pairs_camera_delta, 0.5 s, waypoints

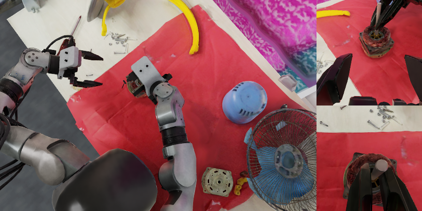R -49 -85 897, -46 -41 79, 78 -61 14, 8. L -163 -93 861, 90 11 42, -1 97 -23, 66. Camera 949, 0 -22 -98

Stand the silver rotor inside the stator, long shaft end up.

R: position x=-1 y=+1 z=+3 rotation rx=-0.1 ry=+0.0 rz=-0.4 grip=-8 | L: position x=+0 y=+0 z=+0 rotation rx=+0.1 ry=-0.2 rz=-0.2 grip=+1
